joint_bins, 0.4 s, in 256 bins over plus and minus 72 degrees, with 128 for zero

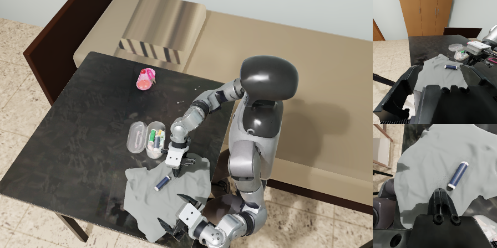R joints -64 -2 54 -3 13 78 43, 200 121 38, -8 51 -85, 100 8 -4, 1. L joints 14 17 73 -37 -20 48 -83, 164 275 141, 89 -38 -26, -37 -92 9, 81. Camera 17 590 1054, 17 -55 -82, -95 -30 0

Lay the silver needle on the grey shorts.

128 128 128 128 128 127 128 56 128 128 128 128 128 128 128 255
